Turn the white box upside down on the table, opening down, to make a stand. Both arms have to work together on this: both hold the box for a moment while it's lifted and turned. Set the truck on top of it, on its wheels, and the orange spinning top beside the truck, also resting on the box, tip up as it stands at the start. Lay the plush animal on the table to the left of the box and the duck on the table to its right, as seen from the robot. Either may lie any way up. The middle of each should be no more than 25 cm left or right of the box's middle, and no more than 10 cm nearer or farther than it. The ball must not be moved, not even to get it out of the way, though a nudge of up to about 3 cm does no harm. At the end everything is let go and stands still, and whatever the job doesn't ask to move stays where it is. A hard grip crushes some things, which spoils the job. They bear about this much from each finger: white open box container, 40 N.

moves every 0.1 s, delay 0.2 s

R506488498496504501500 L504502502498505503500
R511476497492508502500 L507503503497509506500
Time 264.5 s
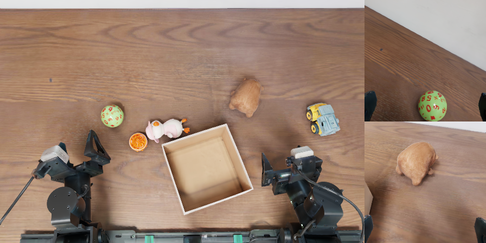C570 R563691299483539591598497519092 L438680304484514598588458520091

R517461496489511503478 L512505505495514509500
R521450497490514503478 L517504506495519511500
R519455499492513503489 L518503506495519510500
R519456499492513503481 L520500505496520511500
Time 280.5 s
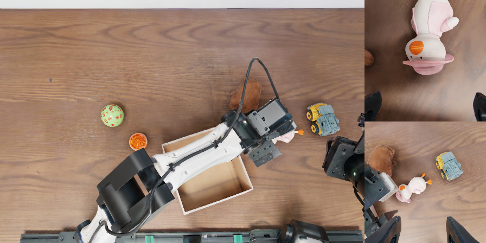C570 R580651293510577563597507476042 L553700308541589520544500410082

R490513502493497499500 L462468490504495495500
R495510502495499499500 L474468496504496494500
R491514502493498499500 L473470496504495494500
R484520502489496499500 L468475494504495494500
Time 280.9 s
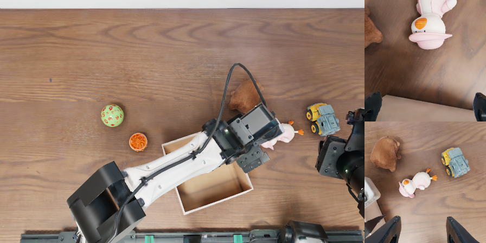C570 R576653293507580560598505481042 L544694304542588523547501412082

R479525503486494498500 L459478490504494495500
R488520502490497498500 L472476496504495494500
R488520502490497498500 L472478496504495494500
R484522500489496498500 L468483494504495495500
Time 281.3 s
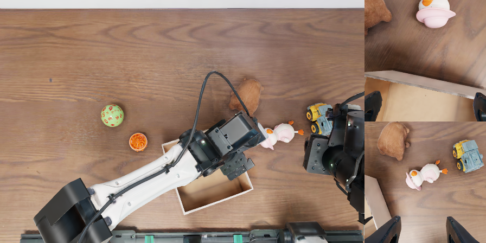C570 R570657295503585552599503489042 L534691299542587526550502413082

R478527501486493497500 L459486489504495496500
R486522501489496497500 L472482495504496495500
R487523500489496497500 L472483495504496495500
R484524500489495497500 L468487492504495495500
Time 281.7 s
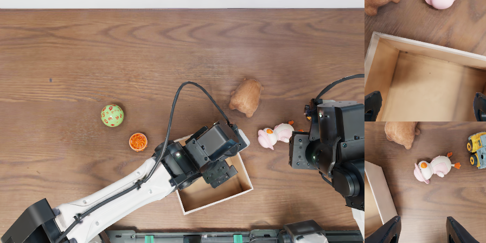C570 R564662296500590543600501497042 L523690295543585530553503415082

R478527500487493497500 L460488488504495496500
R486522499489495498500 L472486494504496495500
R486521499489495498500 L471487494503495496500
R482522499488493498500 L465492490502495497500
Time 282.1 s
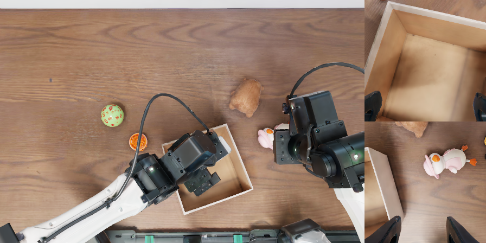C570 R557668298499594533600499505042 L514688291544583533556504417082

R475525499486491498500 L458492486503495497500
R482518499490494499500 L472490492503496496500
R481515500491494501500 L472493492503496497500
R477514501491493501500 L467498490502496498500
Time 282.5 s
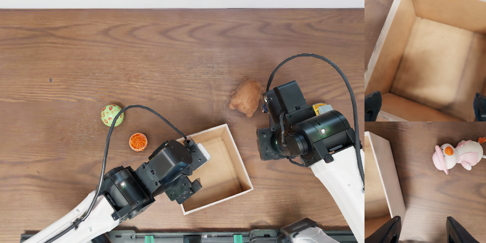C570 R552675298502598520599496513042 L503687287544582537559504420082

R473517502489491501500 L461499487503496498500
R478512502492493501500 L473494491504497497500
R481508503493494502500 L479499492503499497500
R482506503494494502500 L481504493502499498500
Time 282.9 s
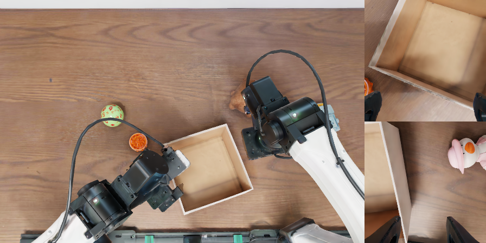C570 R546681299503600509598496521042 L493687284544580540564504423082

R482507502494493502500 L481507492
R484506501495494502500 L486504493
R486504501496494502500 L489502494502501498500
R488503501497495502500 L491502494
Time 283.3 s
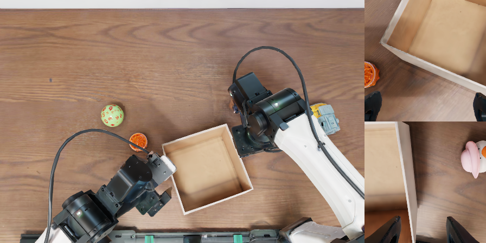C570 R542684300503600502597497525042 L486689282543579544567505426082

R489503501497495502500 L492502494
R489502501497496502500 L493501494
R489502501497496502500 L493501494501502498500
R489503501497496502500 L494500494
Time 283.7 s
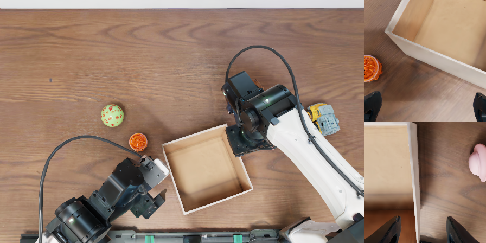C570 R539686300503600499596498528042 L483691281543578545568506426082

R492502500497496502500 L496499495
R493500500498497502500 L499498496
R494498500499497502500 L500497497
R495498500499498502500 L500497497
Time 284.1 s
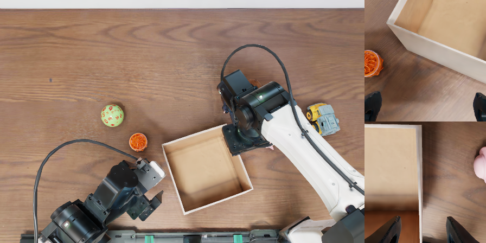C570 R538687301503600497595499530042 L481692280543578546568506427082

R496499499 L500497497
R496499499 L499497497
R496499499 L500498498
R497500500 L501498498
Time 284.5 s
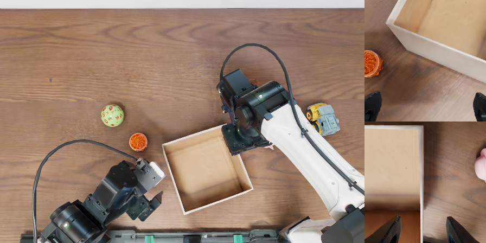C570 R537687301502600496595499531042 L481692280544578545567505426082

hold
hold
hold
hold
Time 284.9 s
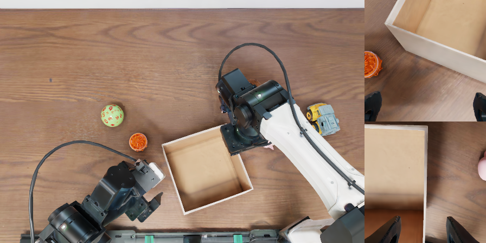C570 R536687301501600496595501532042 L481691279545577545566505425082

R499505503497500498500
R498510506492500497500
R498518507487499495500
R499522507485499495500
R500526503488500496500
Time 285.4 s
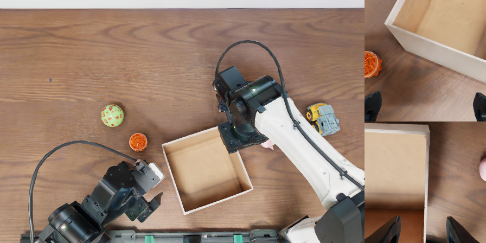C570 R536689302504599490595500533042 L481691279545577545566505425082

R502528500491500498500
R504526498495501499500
R507527494497502499500
R510525488496502498500
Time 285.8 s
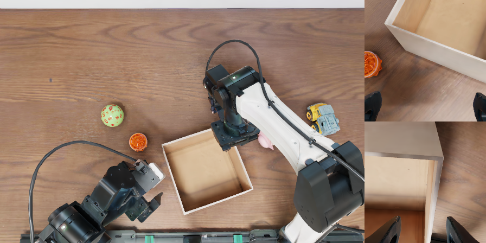C570 R534696303508597477594500535042 L481691279545577545566505425082

R512521486496502498500
R510514489497502498465
R508509491498502499465
R507506494498502499485
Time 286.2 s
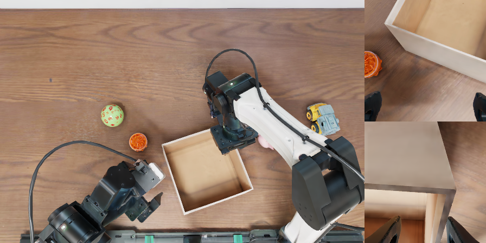C570 R535702301509597476594500535032 L481691279545577545566505425082

R507505494
R506504495
R506504495
R505497498
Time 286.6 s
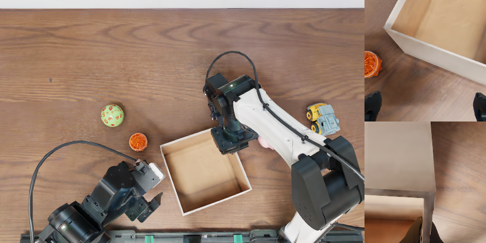C570 R535703301509597476594500535003 L481691279545577545566505425082

R503489503
R502478504
R499471508
R497477510504500501500
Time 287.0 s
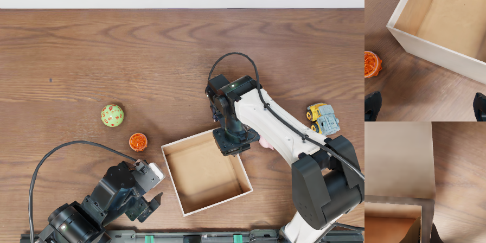C570 R536703299509596472594500534003 L481691279545577545566505425082

R497484510505500502500
R498489508504500501500
R499489507504500501500
R499489507504500501500
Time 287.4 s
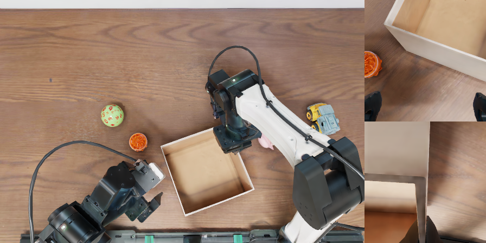C570 R536699299510595471594500533003 L481691279545577545566505425082

R498489508504500501500
R499491507504500501500
R500494504503500501500
R501496502
R500498501
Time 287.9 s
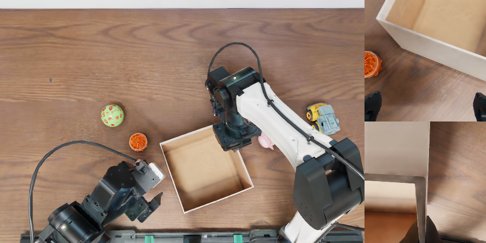C570 R536697301509596474594500533003 L481691279545577545566505425082

hold
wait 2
R502494502505503502500 L504493508498494501500
R505488504510506503500 L509486516496489501500
R508483506515509504500 L514477525494483502491
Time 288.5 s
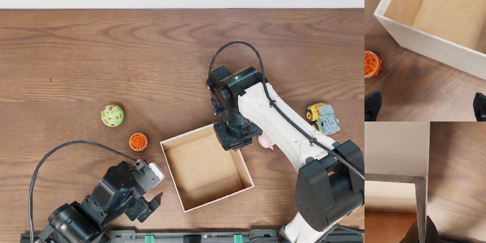C570 R536696301509596475594500533003 L481691279545577545567505426082

R511485503516512504500 L517472531493478501491
R510495499510510501500 L513477525496481500495
R510498498509511500500 L512478525495480501490
R509500500511512501500 L512477527494479502490
